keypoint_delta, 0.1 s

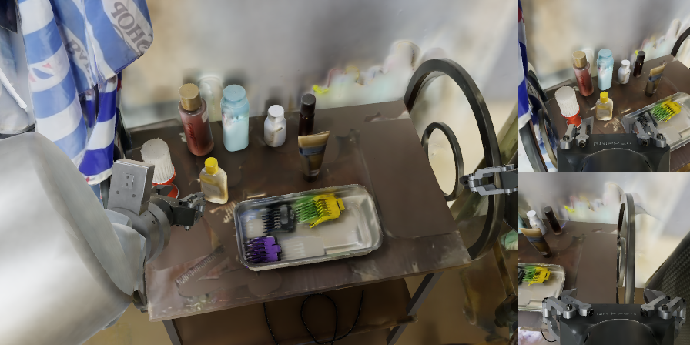R 360 730 481, -14 82 56, 97 1 24, 102. L -112 729 446, 18 69 70, 97 0 -24, 48. Camera 957, 0 84 55, 100 0 0

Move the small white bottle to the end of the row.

L499499498501500501492499501
